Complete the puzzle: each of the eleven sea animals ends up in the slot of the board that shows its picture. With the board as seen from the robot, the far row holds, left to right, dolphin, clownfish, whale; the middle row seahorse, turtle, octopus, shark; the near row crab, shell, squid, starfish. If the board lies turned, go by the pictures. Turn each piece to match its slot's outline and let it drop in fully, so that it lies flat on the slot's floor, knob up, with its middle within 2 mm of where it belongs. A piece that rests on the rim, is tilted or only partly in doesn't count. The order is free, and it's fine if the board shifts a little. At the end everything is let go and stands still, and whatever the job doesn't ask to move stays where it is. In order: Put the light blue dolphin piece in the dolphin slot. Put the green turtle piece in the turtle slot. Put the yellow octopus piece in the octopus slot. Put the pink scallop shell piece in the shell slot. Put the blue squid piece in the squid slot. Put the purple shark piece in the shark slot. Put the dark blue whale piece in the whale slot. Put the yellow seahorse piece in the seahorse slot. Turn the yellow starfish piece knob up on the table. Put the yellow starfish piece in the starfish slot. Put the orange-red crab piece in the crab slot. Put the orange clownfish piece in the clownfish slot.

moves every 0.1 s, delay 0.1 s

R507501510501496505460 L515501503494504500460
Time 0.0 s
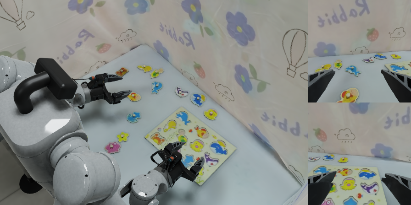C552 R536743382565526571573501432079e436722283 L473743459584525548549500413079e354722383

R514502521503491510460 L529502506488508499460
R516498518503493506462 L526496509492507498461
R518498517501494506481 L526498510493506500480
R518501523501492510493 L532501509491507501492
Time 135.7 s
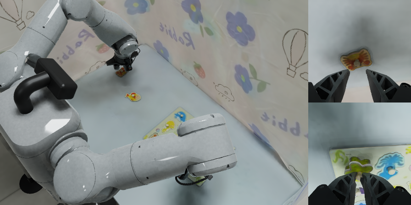C552 R542771378516596522434494575011e528638327 L462769509484593532410500456027e436644458

R500505500
R502503502
R503502502
R502501502500500500517
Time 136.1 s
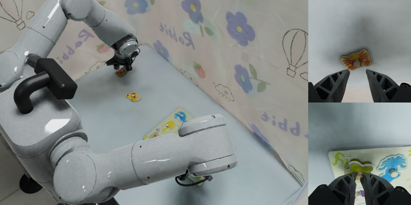C552 R543772379517596523434494575011e528639327 L462769509484593532410500456027e436644458

R501501501500500500517
R500501500500500500513
hold
hold
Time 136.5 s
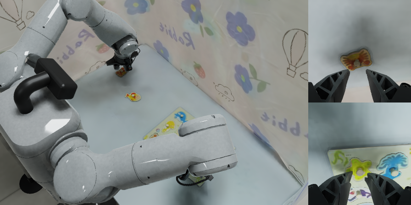C552 R543772379517596523434494575027e528639328 L462769509484593532410500456027e436645458

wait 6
R500493500497500497500 L500507500
R500487500495500495500 L500514499
R506483491496505499500 L500514499500500500492
R513483478497511503500 L501510499500500500492
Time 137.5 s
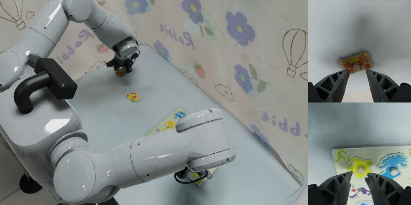C552 R543769377519597517436499577027e527637328 L462773509484593532410499456024e437647458

R513488479498510502500 L501505500
R514491479498509502500 L501503499
R515492472497510503500 L502501500
R518492472498511502500 L501501500
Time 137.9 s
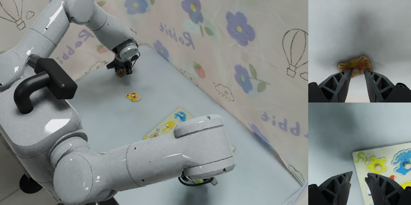C552 R548765367517598510448500586027e525633321 L462775509484593532410500456020e437648459

R516493472498513504500 L501501500500500499480
R516493471498515505500 L501501499500500499480
R516494475498516505500 L500500499500500500490
R513496479498516505500 L500500499500500500490
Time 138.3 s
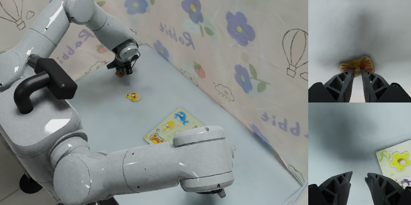C552 R554763355511599504467500594027e524632315 L462775509484593533410500456011e437648459

R510497484499516505500 L500492499500500500490
R508497486499516505500 L500484499
R507497489499515506500e501501501 L506477491500506500490
R506498491499515506500e501501502 L509476482500513500490
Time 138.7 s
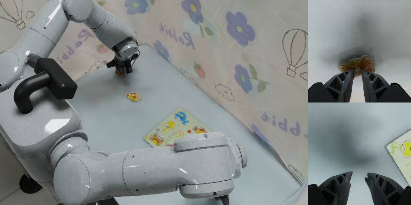C552 R556761350502600501490499600027e524633313 L463770507485593532409500459011e436644457

R505499493499509503500 L508484486500509500490
R502500497 L508489483501507500490
L512491474501510500490
L515490469500512499490
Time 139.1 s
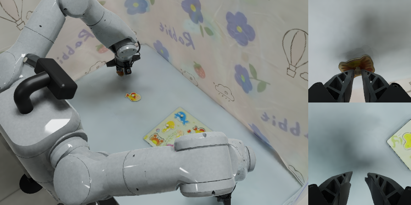C552 R558761349500600500498500600027e524633314 L467765498490593534404500472011e436637453

L515492470500512499490
L515493469500512500490
L515494469500512500490
L516495469501512500490
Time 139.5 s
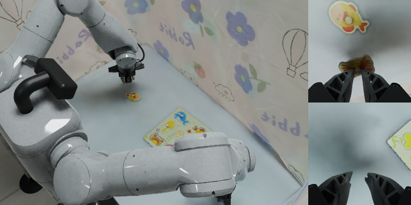C552 R558761349500600500498500600027e524633314 L472762485496594535401500489011e439632448

L516496468501512500490
L516496468500512499490
L515497469500512499490
L515498468500512500490
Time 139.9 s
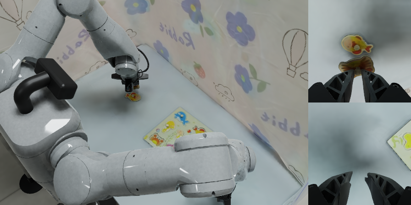C552 R558761349500600500498500600027e524633314 L478761472502593536400500506011e442629443

L515498468500512500490
L516498469500512499490
L516499468500512499490e512496482
L516499468500512500490e512497481
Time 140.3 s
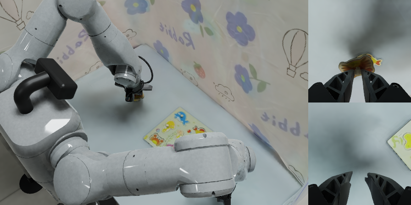C552 R558761349500600500498500600027e524633314 L484761458508593534403500523011e445628437

L515500468501512500490
L516500468501512500490
L515501468500512500490
L515502468500512499490
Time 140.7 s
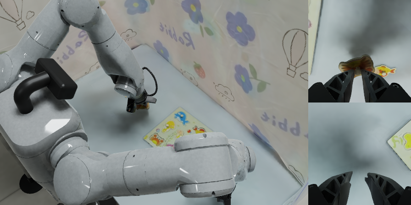C552 R558761349500600500498500600027e524633314 L490761447513593533407500537011e450627431

L515503467500512499490
L515503467500512500490
L515504468500513500490
L516505468500514500490e508508496
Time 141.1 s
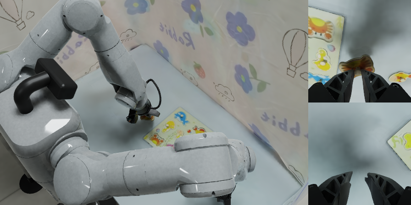C552 R558761349500600500498500600027e524633314 L496763432520593530417500555011e454629425

L512505475499511500490e506509502
L511506477497511501490
L511506479497513502490
L509504484497510501490e502507507
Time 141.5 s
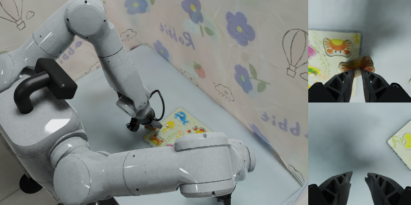C552 R558761349500600500498500600027e524633314 L500765422523595524428500570011e456631425

L507505488497510502490e500508512
L506506488496511503490
L506505490497510502490
L505504494498509502490
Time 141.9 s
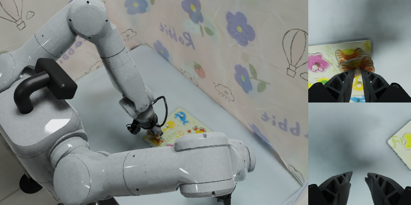C552 R558761349500600500498500600027e524633314 L502767417522596516438501579011e457634427

L503505496498510503490e500507509
L504505497498510503490e500508512
L503504497498506502490
L503504497498508502490
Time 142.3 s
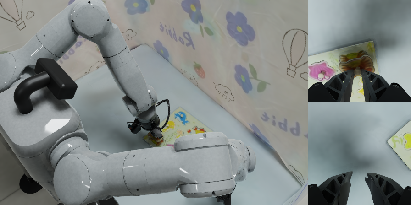C552 R558761349500600500498500600027e524633314 L503769415520597511450501587011e457636429

L503505498497513503490
L503505501499510503490
L502502502500503501490e499505507
Le498504508
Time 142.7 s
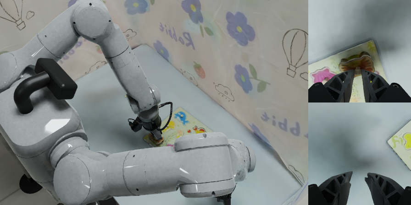C552 R558761349500600500498500600027e524633314 L504771414517598506463501593011e457637429

hold
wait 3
L500500500
L500501499501499500490
L499503499
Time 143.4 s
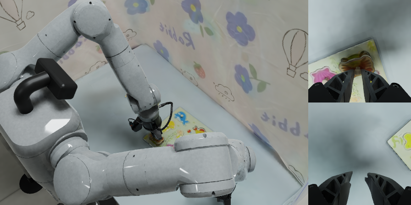C552 R558761349500600500498500600027e524633314 L504771414517598506462501592010e457638431

L499505498
L500505500e500507507
L500505501e499507509
L502503500
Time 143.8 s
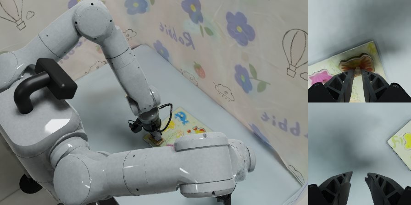C552 R558761349500600500498500600027e524633314 L504773414517598507462500592010e458640432

L503501500
L503500501500500500517
L501500500500500500517
L501500500500500500512
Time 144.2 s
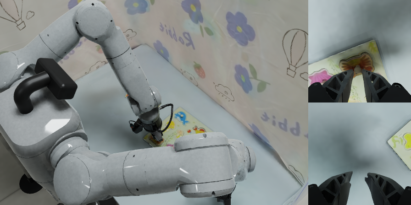C552 R558761349500600500498500600027e524633314 L505773414517598506461501592019e458641433

hold
hold
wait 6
L500494500
L500487500
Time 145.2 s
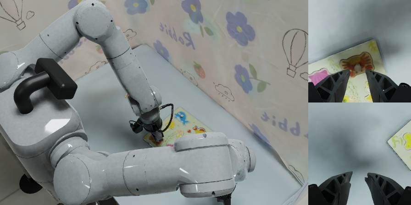C552 R558761349500600500498500600027e524633314 L505772414517598506462501592026e457640433

L494484514501497499500
L488485526502494498500
L490491521501495499500
L490495521501496499500
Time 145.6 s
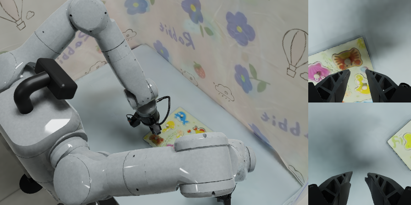C552 R558761349500600500498500600027e524633314 L502767420518598509457500590026e452635436

L486496528501495498500
L484496534501494498500
L484497533501494499500
L484498534501494498500
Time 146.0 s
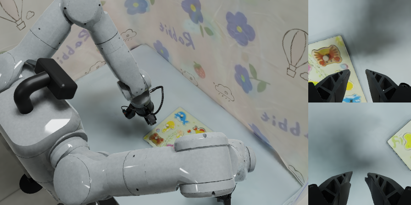C552 R558761349500600500498500600027e524633314 L497766430519598511451500587026e448633440

L484499533501494498500
L482499533501494499500
L483499533501495499500
L484500533501494498500
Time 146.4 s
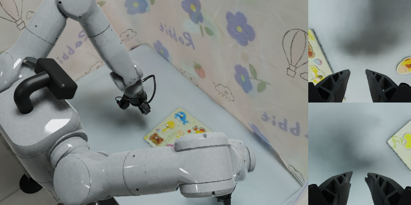C552 R558761349500600500498500600027e524633314 L490765445521597514444500583026e441631445

L484501533502493498500
L483501534502493499500
L487501526501495499500
L489501524501494498500
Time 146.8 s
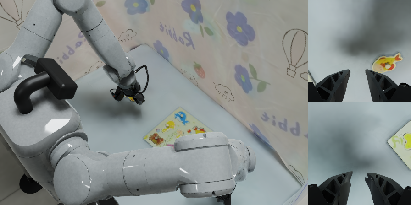C552 R558761349500600500498500600027e524633314 L484766457521596517438500578026e436631449

L490501522501494498500
L491501517501495499500
L494501514502495498500
L495502514502494498500
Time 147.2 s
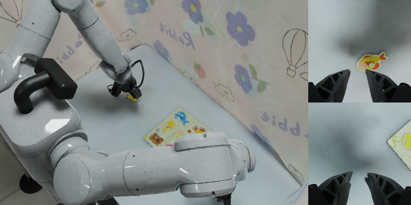C552 R558761349500600500498500600027e524633314 L481766465523595521432500573026e434632452

L493503511501495499500
L494503509501495499500
L495503508501495499500
L495503507501495499500
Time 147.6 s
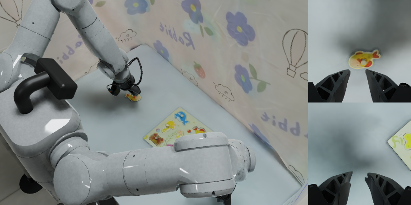C552 R558761349500600500498500600027e524633314 L479768468523594524427500568026e433633453

L496502506501496499500
L496503505501495499500
L496505505501493499500
L497505502501495499500
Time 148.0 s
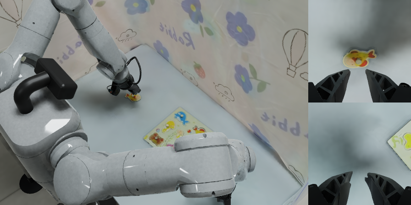C552 R558761349500600500498500600027e524633314 L478769471522593528422500563026e432634454

L500502500
hold
hold
hold
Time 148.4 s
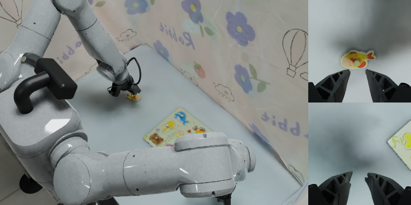C552 R558761349500600500498500600027e524633314 L478769471523593529421500561026e433636455

hold
L499507500
L499514500
L500514500500500501494
L501511500500501501494
L501505500
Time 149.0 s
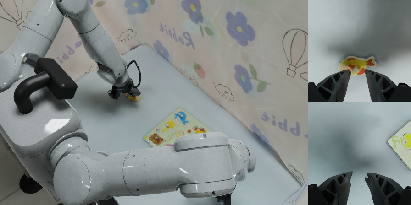C552 R558761349500600500498500600027e524633314 L477774471522593529421499561021e435638456

L500502500
L501501500500500499480
L501501500500500499480
L500500500500500500490
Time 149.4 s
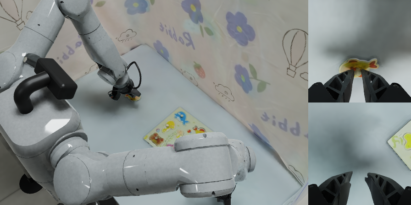C552 R558761349500600500498500600027e524633314 L478775471522593529421500561011e435639456

L500500500500500500490
L500500500500500500490
L500492500
L500484500
L511477495500502500490
L521474488500505500490
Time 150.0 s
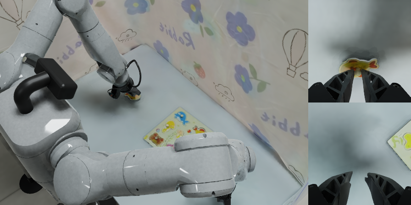C552 R558761349500600500498500600027e524633314 L478770470521594528422500562011e435636454

L530479482500506499490
L531487481501505499490
L532490481501505499490
L520494488500503499490
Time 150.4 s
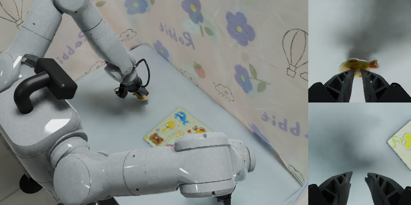C552 R558761349500600500498500600027e524633314 L489764463524593526426500568011e437632450

L519497488500503500490
L525497483500504500490
L533495479500505499490
L519497488
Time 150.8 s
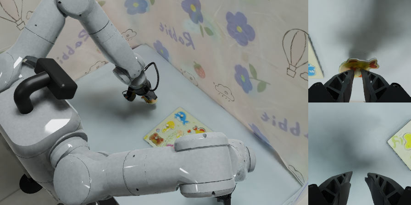C552 R558761349500600500498500600027e524633314 L500762456526593525431500572011e442633446

L519498488500503500490
L525499484500504500490
L533498479500505499490
L519499487
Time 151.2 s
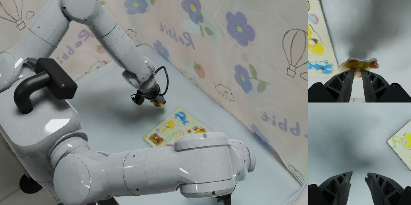C552 R558761349500600500498500600027e524633314 L509762449527594523435500576011e447635443

L519499487500502500490
L525500484501503500490
L533500479500505499490
L519500487500503500490
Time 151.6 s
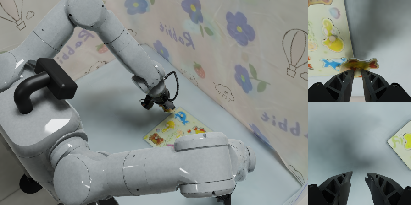C552 R558761349500600500498500600027e524633314 L518762443528594522439500579011e452638439

L519500488500503500490
L525502483500504500490
L532502479500504499490
L519501487
